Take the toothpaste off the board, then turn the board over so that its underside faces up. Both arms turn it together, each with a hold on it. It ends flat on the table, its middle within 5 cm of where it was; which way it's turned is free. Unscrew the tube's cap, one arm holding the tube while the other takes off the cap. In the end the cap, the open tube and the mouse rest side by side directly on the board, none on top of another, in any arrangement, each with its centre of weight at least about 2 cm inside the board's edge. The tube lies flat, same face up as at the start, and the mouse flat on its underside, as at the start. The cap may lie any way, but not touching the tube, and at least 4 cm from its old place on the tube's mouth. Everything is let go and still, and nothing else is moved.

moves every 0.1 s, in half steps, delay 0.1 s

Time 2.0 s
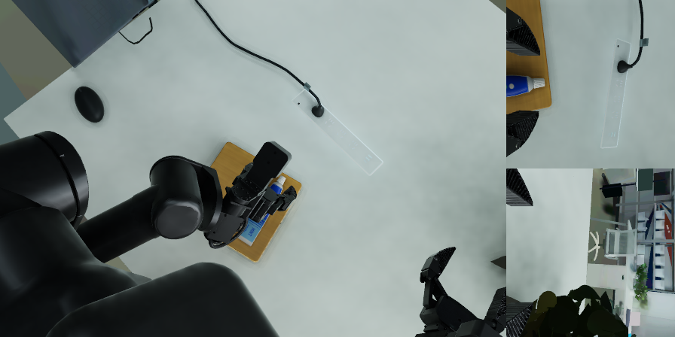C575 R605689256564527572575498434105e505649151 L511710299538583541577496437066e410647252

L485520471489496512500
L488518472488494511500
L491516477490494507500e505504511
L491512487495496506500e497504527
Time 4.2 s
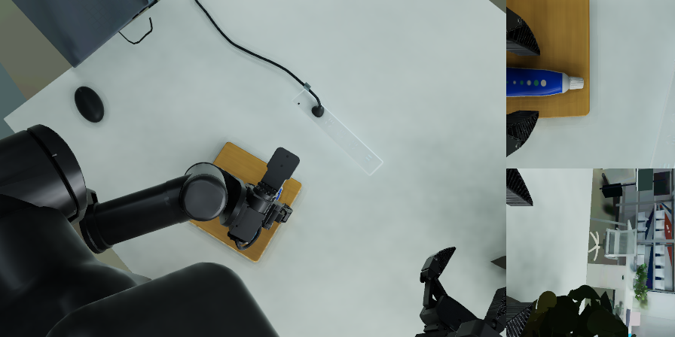C575 R605689256564527572575498434105e505649151 L507729294518595527584500445062e417651266

L501508502500500500460
L501500502500500500460
L500500500500500500461
L500500500500500500466
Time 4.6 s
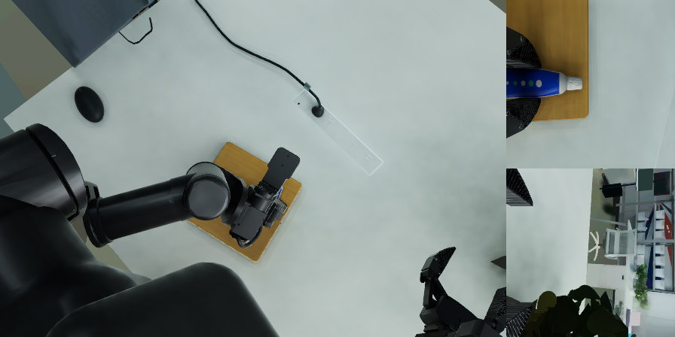C575 R605689256564527572575498434105e505649151 L508730294518595527584500445035e417651267

L500500500500500500466
L500500500500500500466
L498478497
L495458493
L492442489
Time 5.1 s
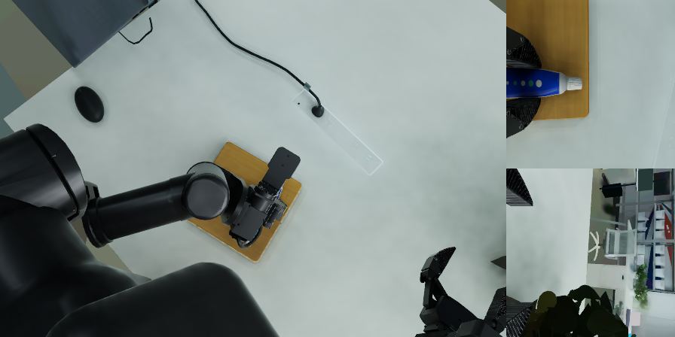C575 R605689256564527572575498434105e505649151 L507726294518595527584500445035e416650267

L488436486e481492504
L493462490e487496509
L500490497
hold
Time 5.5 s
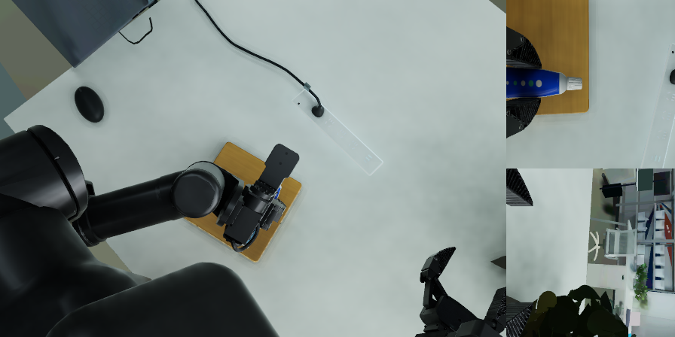C575 R605689256564527572575498434105e505649151 L506718292518595527584500445035e414650268

hold
hold
L499492508500516500490
L497484517500532500490
Re526494477 L496480544502536499490
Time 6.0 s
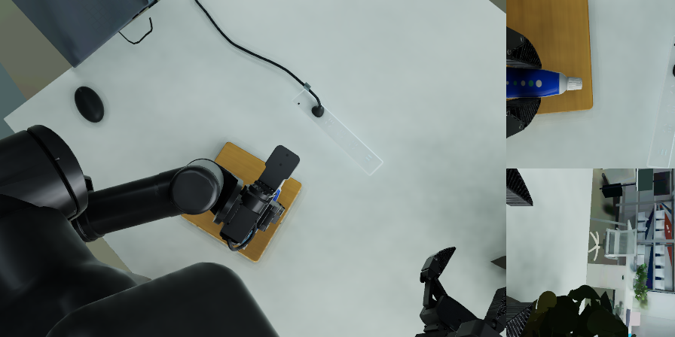C575 R605689256564527572575499434105e507649150 L505717293522595523574499433035e412648276

Re534492472 L496484557502534499490
L491490572503534500490
L489496576503534500490
L492496559504520499490
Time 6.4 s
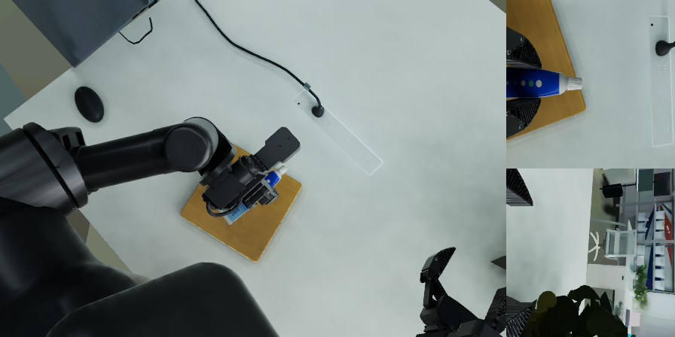C575 R605689256563527573576498435105e510648148 L503715305527595518557499418035e410643291

Re527492479 L492500559503518500490
Re531490478 L490504563500524500490
L488502574504522502490
L489504568503522500490
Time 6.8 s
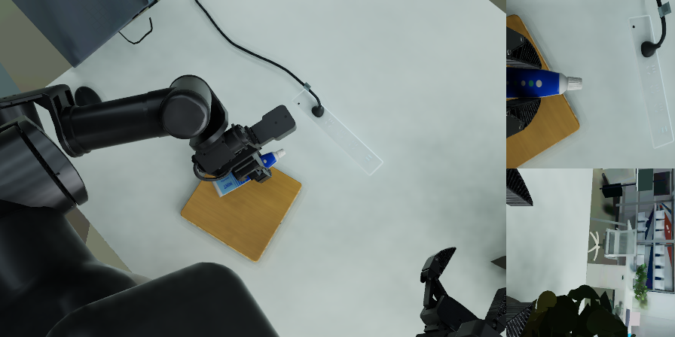C575 R605689256563527573576498435105e512647146 L502716317530595513542499409035e409636304

L488510570502524499490
L484510572503522500490
L488512570501524502490
Re516494489 L490516570501526502490
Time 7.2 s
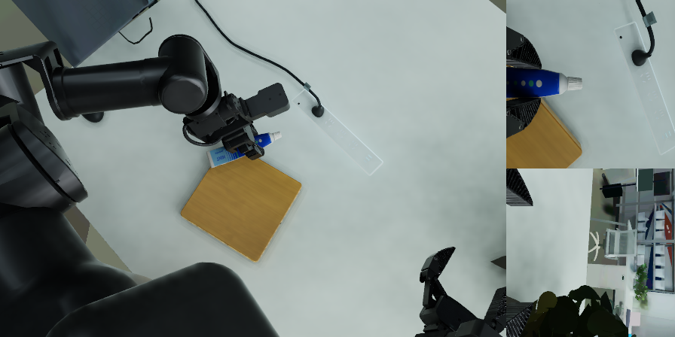C575 R605689256563527572576498434105e513647146 L499719328532595507527498404035e409628313

Re516494489 L488514570503522500490
L487518565503524500490
L485524566501528502490
L488522557501522502490
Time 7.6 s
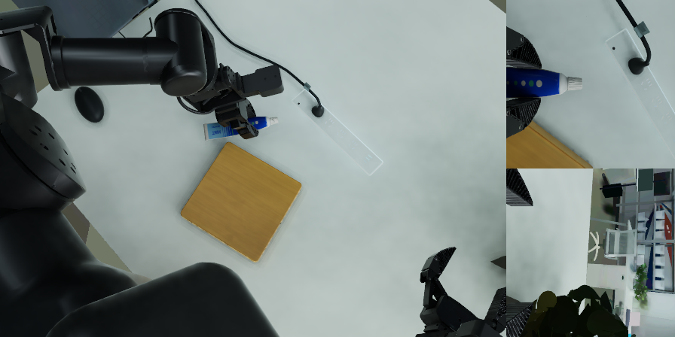C575 R605689256563527572576498435105e514646145 L497723343532595501507499400035e411621321

L490528556503524500490
L490536556500530500490
L488526542501520502490
L493524529501510502490
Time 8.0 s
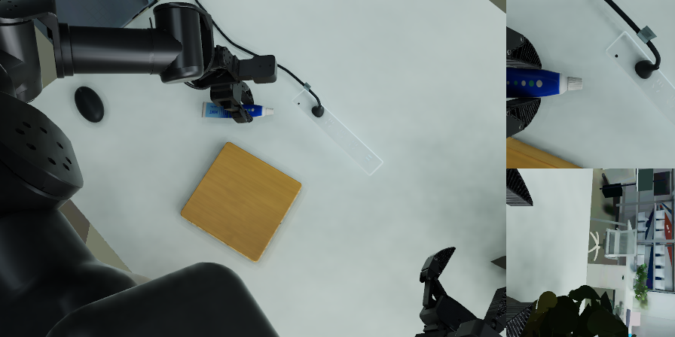C575 R605689256564527572575498434105e514646144 L494728353532595497491500400035e414619323

L500530522500510500490
L497532519
L501526512
L503518505
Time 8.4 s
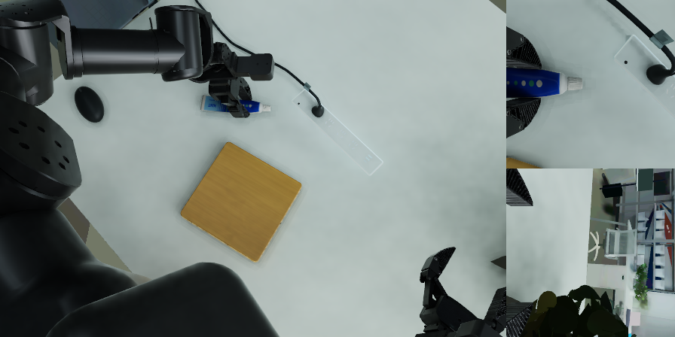C575 R605689256564527572575498434105e514646144 L494734356532595496487500401035e417621323

L504514502
L503508500499500498526
L503502498499500498526
L502500499500500500523
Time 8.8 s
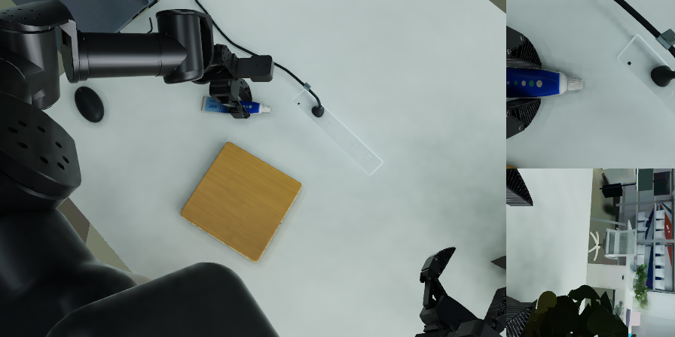C575 R605689256564527572575498434105e514646144 L494736356532595496487500401051e419623323

L502500499500500500509
hold
hold
hold
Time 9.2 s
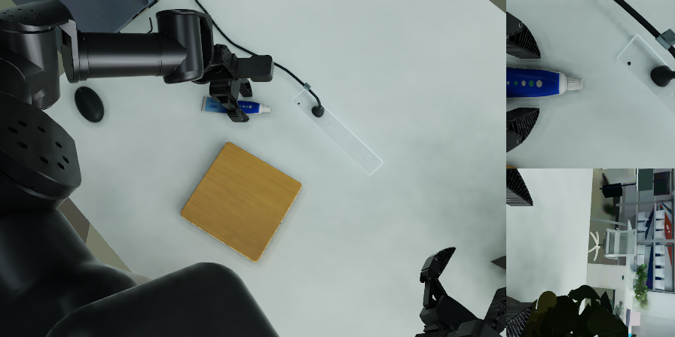C575 R605689256564527572575498434105e514646144 L494736356532595496487500401059e417621323

hold
R500500500500500500460 L498470494497498500500
R500500500500500500460 L495440489497496500500
R500500500500500500460 L495440496500496500500
R500500500500500500460 L492454486492484499500
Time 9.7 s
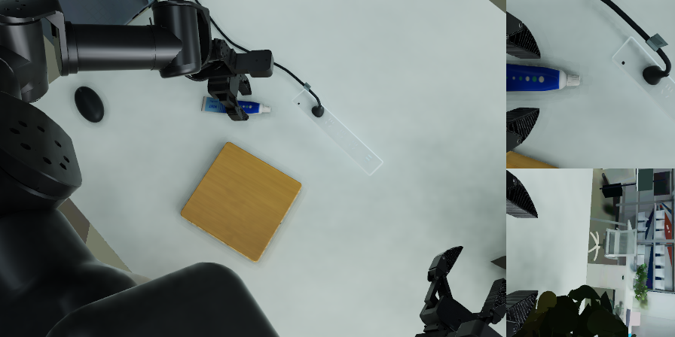C575 R605689256564527572575498434068e514646144 L494727355532595495489499401059e414618324

R500500500500500500472 L488460476482472498500
R500500500500500500482 L481466477481470497500
R500500500500500500492 L482470474481470497500
L474482467480468499483
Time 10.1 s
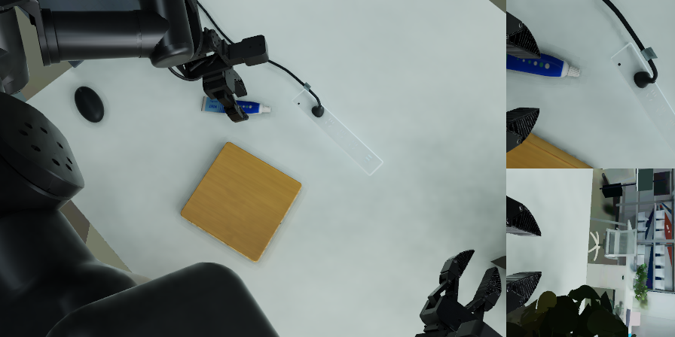C575 R605689256564527572575498434041e515646144 L491720348536593489511484402059e409614324

L477486467482468498483e467496484
Re508498494 L474494462482470498487e467498481
Re508498494 L474498459479468498495
L474502459479468498500
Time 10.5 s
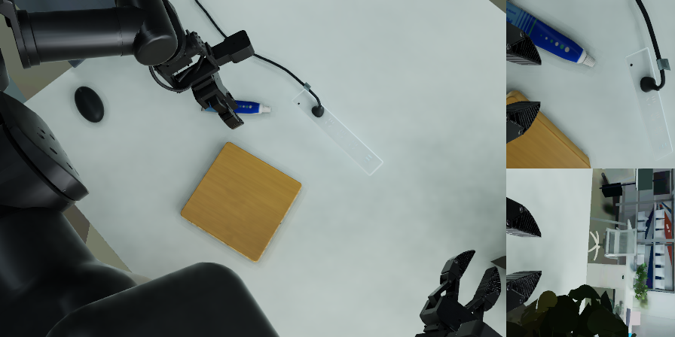C575 R605689256564527572575498434041e515646144 L487719340541590484533469411043e403613321

L473504465482470498500
L475510464482470498500
L474514467482470498500
L483510480487482499500
